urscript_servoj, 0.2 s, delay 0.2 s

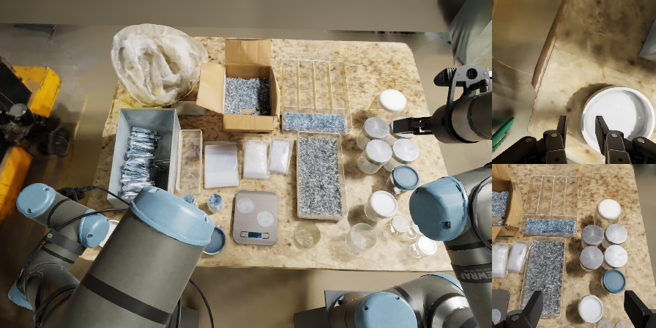R joints -72 -55 -112 -78 82 15, 379 -359 412, 47 -1 -88, 1 -100 1, 88. L joints -23 -74 -152 -45 92 47, 218 482 33, 0 0 -100, 34 -94 0, 36. Camera -14 20 1003, 45 0 -89, 2 -100 1
servoj([-1.2635, -0.9614, -1.9528, -1.3534, 1.4390, 0.2589]) # right
rq_move(0) # right
servoj([-0.4076, -1.2828, -2.6466, -0.7915, 1.5980, 0.8122]) # left
rq_move(151) # left

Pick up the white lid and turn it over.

servoj([-0.4093, -1.3030, -2.6605, -0.7575, 1.5980, 0.8104]) # left
rq_move(185) # left
